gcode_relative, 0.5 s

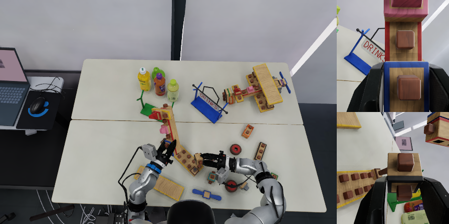R 274 -74 145, 21 97 -16, 45 5 89, 31. L 320 55 236, 87 -50 3, -41 -68 61, 31. Camera 41 49 1048, 44 2 -90, 2 -100 -2

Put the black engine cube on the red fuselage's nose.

T1 G91 G1 X-15.7 Y12.0 Z-4.1 A13.2 B13.1 C-5.1 S16.1
T2 G91 G1 X-0.1 Y-0.4 Z-0.2 A-0.2 B0.2 C-0.1 S16.7
